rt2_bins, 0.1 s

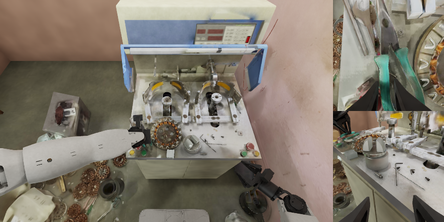R 330 -264 93, 70 69 -19, 71 -71 3, 53. L 482 182 59, 38 3 -93, 11 -99 1, 19. Base. Head 0 58. Camera 160 60 831, 53 0 -85, 0 -100 0

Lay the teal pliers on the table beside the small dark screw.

0 128 128 128 128 128 128 103 132 131 138 131 127 118 255 128 128 128 128 128
